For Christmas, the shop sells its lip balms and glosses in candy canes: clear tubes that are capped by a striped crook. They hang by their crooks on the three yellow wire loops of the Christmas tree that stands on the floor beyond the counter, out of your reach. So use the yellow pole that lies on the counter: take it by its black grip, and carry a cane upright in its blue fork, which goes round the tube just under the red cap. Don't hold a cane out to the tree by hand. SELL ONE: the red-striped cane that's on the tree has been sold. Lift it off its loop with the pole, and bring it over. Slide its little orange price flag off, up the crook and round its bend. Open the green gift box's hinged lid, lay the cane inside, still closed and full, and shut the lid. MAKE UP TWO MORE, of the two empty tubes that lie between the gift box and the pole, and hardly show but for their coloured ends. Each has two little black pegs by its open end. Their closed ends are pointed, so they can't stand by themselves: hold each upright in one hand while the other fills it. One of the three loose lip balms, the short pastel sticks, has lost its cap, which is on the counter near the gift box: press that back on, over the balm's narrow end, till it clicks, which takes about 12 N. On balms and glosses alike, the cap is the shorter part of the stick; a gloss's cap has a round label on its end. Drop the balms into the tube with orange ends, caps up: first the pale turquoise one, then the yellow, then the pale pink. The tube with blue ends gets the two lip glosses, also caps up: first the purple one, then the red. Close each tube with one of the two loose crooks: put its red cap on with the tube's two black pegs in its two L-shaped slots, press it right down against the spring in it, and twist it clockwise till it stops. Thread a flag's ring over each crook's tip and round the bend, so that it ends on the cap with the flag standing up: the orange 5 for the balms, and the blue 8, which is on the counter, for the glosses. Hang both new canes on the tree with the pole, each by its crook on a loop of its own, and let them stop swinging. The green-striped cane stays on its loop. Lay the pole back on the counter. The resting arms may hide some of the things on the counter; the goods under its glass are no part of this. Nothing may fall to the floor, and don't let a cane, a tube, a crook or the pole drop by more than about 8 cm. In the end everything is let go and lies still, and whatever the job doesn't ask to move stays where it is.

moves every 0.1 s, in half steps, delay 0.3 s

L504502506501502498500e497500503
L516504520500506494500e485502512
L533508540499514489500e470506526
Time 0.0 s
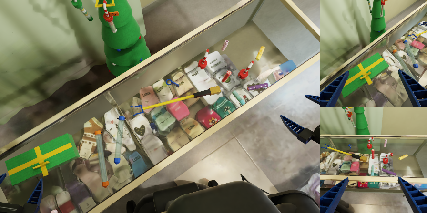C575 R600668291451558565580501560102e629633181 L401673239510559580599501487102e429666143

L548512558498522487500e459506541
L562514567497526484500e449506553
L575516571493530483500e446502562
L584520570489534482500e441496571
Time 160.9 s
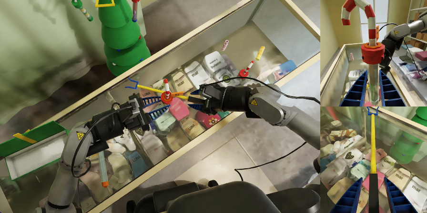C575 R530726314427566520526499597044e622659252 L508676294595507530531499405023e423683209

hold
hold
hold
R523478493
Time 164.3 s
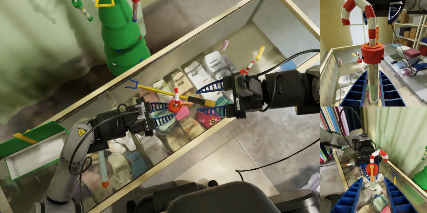C575 R524652291407538497497500600044e635632246 L510675291597507525525500403023e423682212

R489508501e499498504
R467520498e493498515
R453528491500502500500e491498522
R459522489e492498518
R482510490e495498509
R497502497
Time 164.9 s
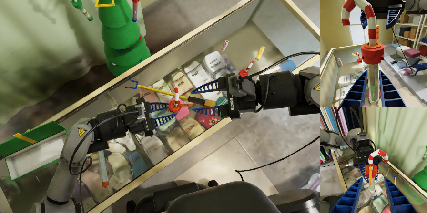C575 R519655291407537499499499600044e634632247 L510675291597507525525500403023e423682212

hold
hold
hold
R500500500501500498460
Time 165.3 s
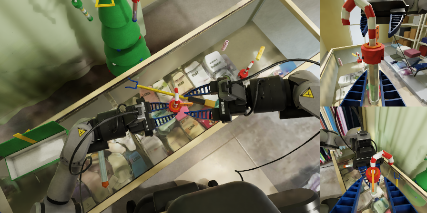C575 R517657290407538498498500600044e633632249 L510675291597507525525500403023e423682212

R500500500500500500460
R500500500500500500471
R500500500500500500491
hold
hold
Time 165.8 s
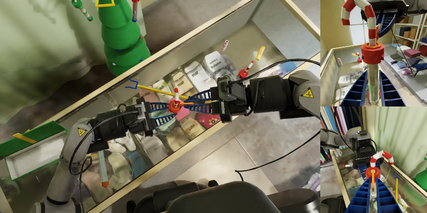C575 R517657290407538499498500600004e633631249 L510675291597507525525500403023e423682212

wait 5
R498498499
R498494499 L499500502500498500490
R498494499
R498494499
R500492500
R501494498 L501502498500498500490
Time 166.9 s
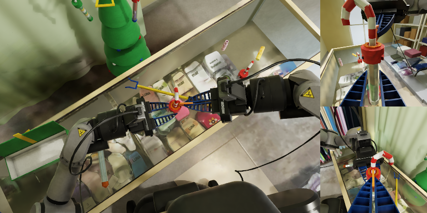C575 R516656290408538499498499600004e633631249 L510675291597507525525500403023e423682212

R501494498
R501494498498502499498
R500496500
R500496500 L499500502498498499490
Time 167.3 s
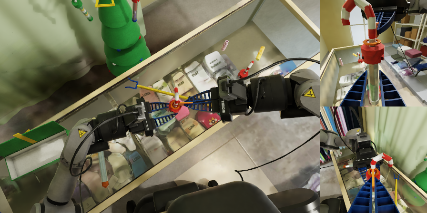C575 R516655290407538499498499600004e633630249 L511675291596507526526500403023e423682211

R500494500
R500494500
R498492499
R498492499
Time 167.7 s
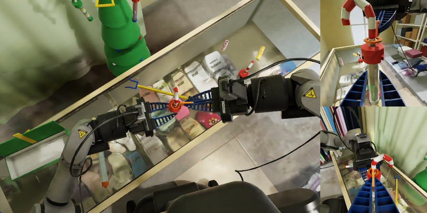C575 R516654289408538499499500600004e633629249 L510675291596507527527499404023e423682211

R500494500
R501494498
R501492498 L500500500500498500490
R501494498500502500498
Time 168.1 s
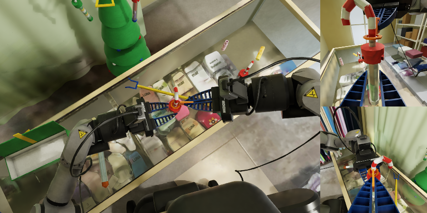C575 R516653290408538499499500600004e633629249 L510675291596507527527499404023e423682211

R500496500
R500494500
R500494500
R500494500
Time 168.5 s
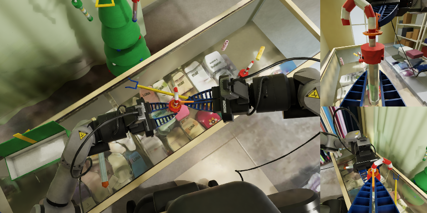C575 R516652289408538500500500600004e634628249 L510675291596507528528499404023e423682210

R500492500
R500494500
R500494500
R500492500
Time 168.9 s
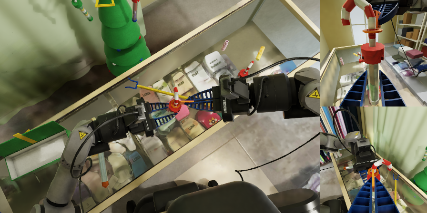C575 R516651289408538500500500600004e634627249 L510675291596507528528499404023e423682210

R500494500
R500494500497500501498
R500492500 L500500500502500501490
R500494500
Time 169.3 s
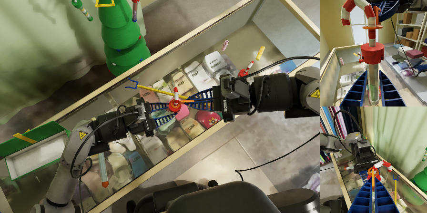C575 R516650289408538500500500600004e634627249 L510675291596507528528499404023e423682210

R501494498496500501498 L499500504506500500490
R501494498490500499498 L500500506511500499490
R500496500492500499498 L500500506506500500490
R500496500494500500498 L500500506506500500490
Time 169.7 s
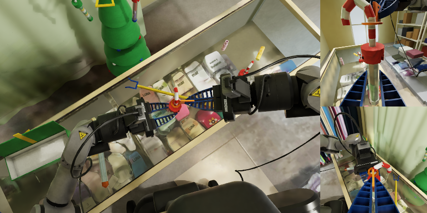C575 R516649289407538499500502600004e633626249 L510675291596507528528502404023e423682210

R501496498490500499498 L499500508511500499490
R501496498490500499498 L499498508509500499490
R501498498491500501498 L500498506508500501490
R501498498489500501498 L500498506510500501490
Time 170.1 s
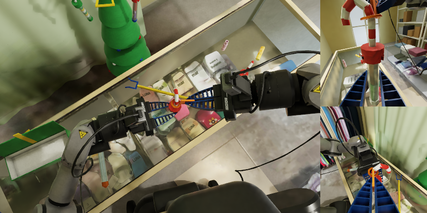C575 R516648289408538497500509600004e633626250 L510675292596505528527509404023e424683210

R501498498489500501498 L499498508511500499490
R500496500492500499498 L499498508509500499490
R501498498490500499498 L499498508507500498490
R499498497489500501498 L499496508509500499490
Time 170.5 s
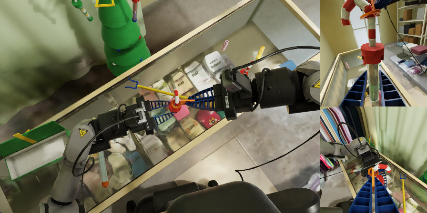C575 R517647288407538494500515599004e632626251 L510676293596504528527515405023e426684211

R501498498489500501498 L501496509510500501490
R501498498492500499498 L502496507508500501490
R500498500492500499498 L500498506509500499490
R499498497489500501498 L499498508511500499490
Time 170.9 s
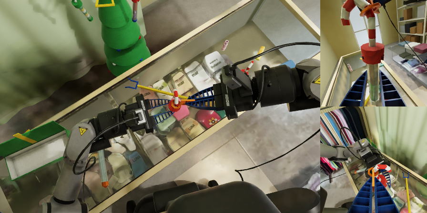C575 R517647288408537491500523597004e632626252 L510675295596502529527521406023e427685211

R499496497489500501498 L499496508511500499490
R501498498492500499498 L500496506508500501490
R500498500492500499498 L499496508508500501490
R501498498489498501498 L499496508511500499490
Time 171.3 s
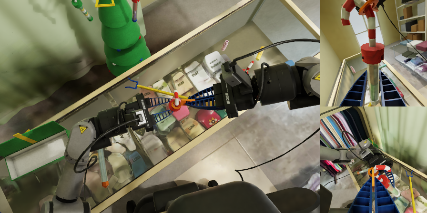C575 R517646288408537489500529596004e631626253 L510675296596501529527528408023e428686212

R501498498489498501498 L499496508511500499490
R498498499489500501498 L500496506509500499490
R498498499489500501498 L500496506509500499490
R500498500490500499498 L502496507509500499490
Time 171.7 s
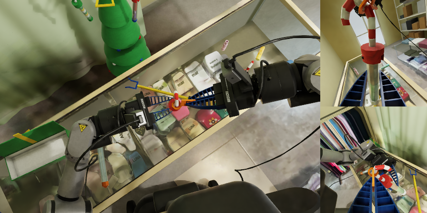C575 R517646287408536486500535594004e630627254 L510675297596499529527535410023e430686213

R500498500490500499498 L501494509508500501490
R501498498491500501498 L500494506508500501490
R501498498491500501498 L500496506509500499490
R500500500490500499498 L500496506509502499490
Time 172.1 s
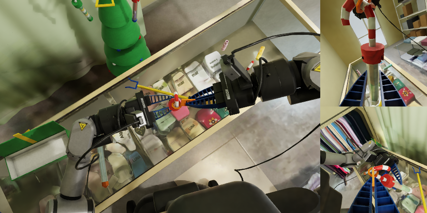C575 R517645287408536484500542591004e630627256 L510675298596498529527540413023e431687214

R498498499489500501498 L499494508511502499490
R499498497491500501498 L499494508508500501490
R501500498492500499498 L500494506506500500490
R501500498492498499498 L500494506511500499490
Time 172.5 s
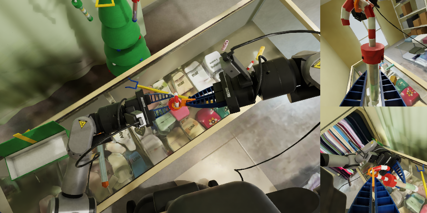C575 R517645287408534482500548588004e629628256 L510674300596496528527546416023e432687215

R499498497489498501498 L502496507511500499490
R499498497489500501498 L502494507509500499490
R501500498491500501498 L500494506509500499490
L501496504
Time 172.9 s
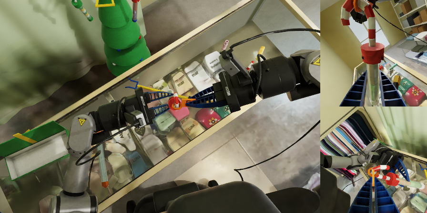C575 R517645287408533479500553585004e628629257 L510674301596495528526552419023e434687216

L501496503
hold
hold
hold
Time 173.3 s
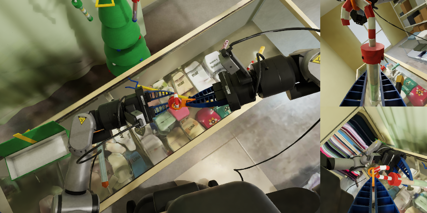C575 R517645287408532478500556583004e628629258 L510673301596493528527555421023e435687217

R500500500494500498498 L499496504504500501490
R500500500492500499498 L498496506508500501490
R500500500491498501498 L500496506510500501490
R500502500489498501498 L500496506510500501490
R500500500492500499498 L498494506510500501490
R500498500492500499498 L498496506508500501490
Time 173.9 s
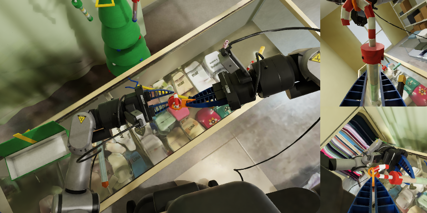C575 R517645286408531476499561580004e628630259 L510673302596493527526559423023e435687218

R502500501492498499498 L500496506510500501490
R500500500491498501498 L500496506510500501490
R500498500494500500498 L501496504
R500500500494500500498 L501496504506500500490
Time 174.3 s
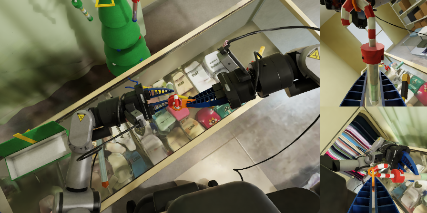C575 R517645286408530473499566575004e627631260 L509672303596492527526565428023e436687219

R500500500492500499498 L501496504508500501490
R500500500490500499498 L499494504509500499490
R500500500492500499498 L499494504511500499490
R498500499491500501498 L500496506510500501490
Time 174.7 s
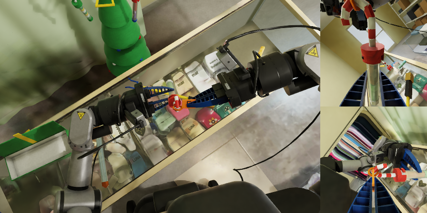C575 R517646286408528471499570571004e626632261 L509671304596491527525568432023e437687220

R498500499491500501498 L500494506508502501490
R499502502492500499498 L501494504508502501490
R499502502490500499498 L501494504511500499490
R500502500490500499498 L501494504511500499490
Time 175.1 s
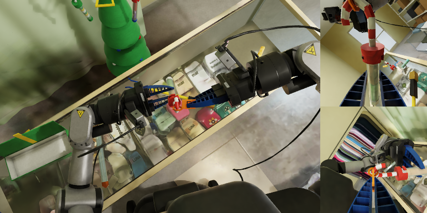C575 R517646286408526469499575566004e625633261 L509671305596490525524573436023e438686222

R500502500492500499498 L500494506508500501490
R499500502491500501498 L500494506508500501490
R499500502491500501498 L501494504510500501490
R500502500490500499498 L501494504511500499490e491492508
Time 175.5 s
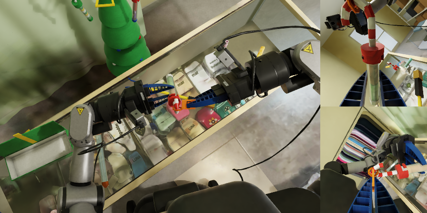C575 R517646286409524467499580560004e624634262 L509669306596488525524578442023e439686223

R500502500490498499498 L501494504511500499490e491490510
R499500502492498499498 L499500504508502503490
R497500501492500499498 L499496504508502501490
R497500501491500501498 L499494504510500501490
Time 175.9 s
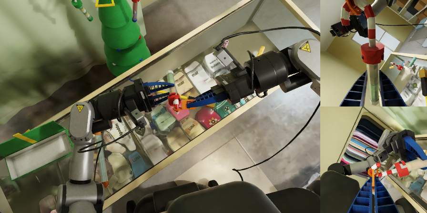C575 R517647286409522465499584554004e624636263 L509668307596486524524582448023e438685225

R499502502491500501498 L501494504510500501490
R499502502490500499498 L501494504510500501490
R499500502490500499498 L501494504508500501490
R499500502492500499498 L501494504510500501490
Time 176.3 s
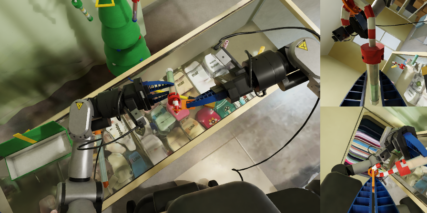C575 R517647286409519463499588548004e623637264 L509667308597486522523586454023e438684227

R499500502492500499498 L501494504511500499490
R499500502492500499498 L499494504508502501490e489488507
R499500502491500501498 L499494502506502500490e487488508
R500500500491500501498e499492502 L499496504508500503490
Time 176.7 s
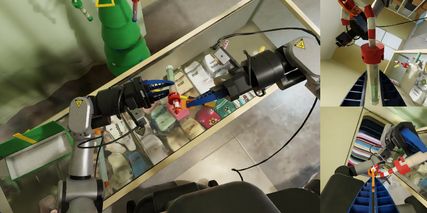C575 R517647286409517462500591542004e622638264 L509666309597485521523589460023e439683228

R500502500492500499498e499490502 L501496504510500501490
R501504504494500498498 L501496503508500501490
R499500504492500499498 L501494503508500501490
R499500504490500499498 L499494502510500501490
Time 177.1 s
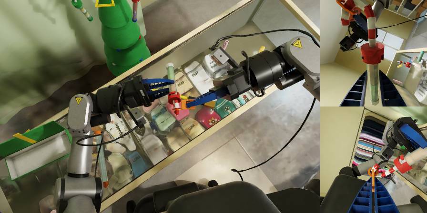C575 R517647286409514460499593536004e621638265 L509665309597484519522592466023e438681230

R499502502492500499498 L499494504508500501490
R499502504492500499498 L501494504509500499490e493488508
R499502504490500499498 L501492503511500499490e491488510
R499502504491500501498 L499498502508500503490
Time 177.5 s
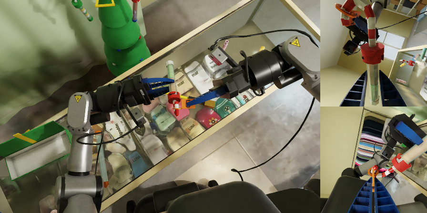C575 R517648287409512460500596530004e621638266 L509664310597484519521594472023e438680231

R501502503491500501498 L499496502508500501490
R501502503490500499498 L499494502510502501490
R499502504492500499498 L501494503510502501490
R499502504492500499498 L501492504510500501490
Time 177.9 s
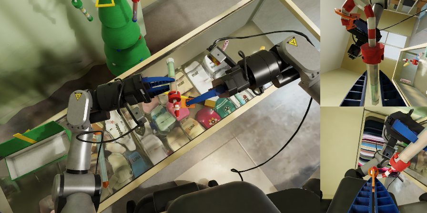C575 R517648287409509459500597523004e620639266 L509663310597482517521595478023e438679233

R499502504492500499498e496494505 L499492502508500501490
R499502504494500500498 L499494502506500500490
R500502506 Le491490503
R500500506498500499498 L502498501504500499490e489490503
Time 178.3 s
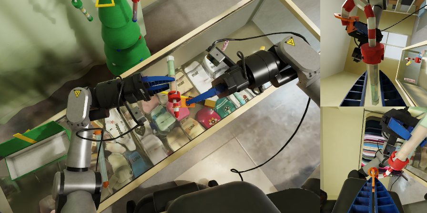C575 R517648288410507458500599515004e619640267 L509661311597482516520597485023e438678234

R499500504
R499502504
R500502506498500499498 L497500501
R500500506
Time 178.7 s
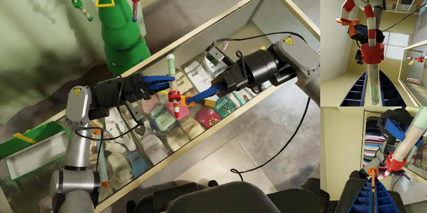C575 R517649289410506458501599514004e618640268 L510661311597481515521597488023e437677235

R498500506 L499498502502500501490
R498502506
R501502504
R501500504 Le489492501
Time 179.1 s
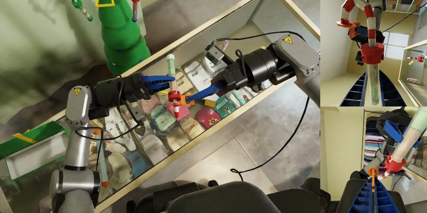C575 R517649290410506458501599512004e617640268 L509661311597481515520597488023e437676235

R500500506 Le487492500
R498502506 L500504500
R498502506
R498500506e498488506
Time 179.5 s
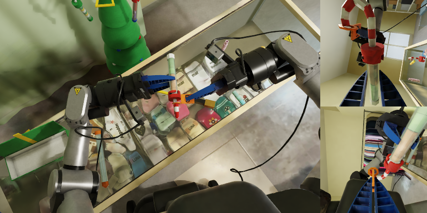C575 R517649291410506458501599512004e617640269 L509660311597481515521597489023e436675235

R499500504e499486504
R500502506
R499502508
R500500506
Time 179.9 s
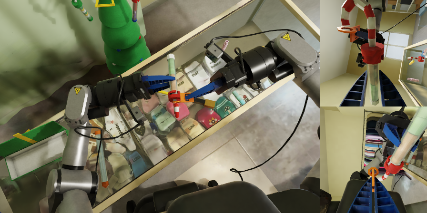C575 R517649291410506457501599512004e616640270 L509661311597481515520597489023e436675235

R501498504
R503496505
R503496503 Le489492501
R503496503 Le489492501
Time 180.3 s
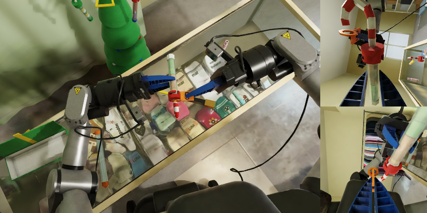C575 R517649293410506458501599512004e616639270 L509661311597481515520597489023e435675235

R503496505
R504494508
R504494506
R503494505
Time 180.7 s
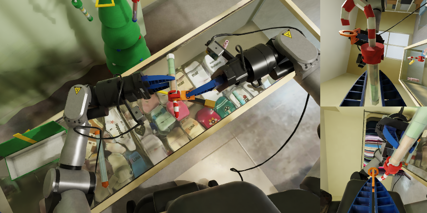C575 R517649293410506458501599512004e615639271 L509661311597481515520597489023e434674235

R501496503
R501496503e501488503
Re501488503
hold
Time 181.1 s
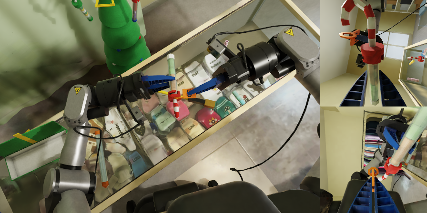C575 R518648294410506458501599512004e615638271 L509661311597481515520597489023e434674235

hold
hold
hold
hold
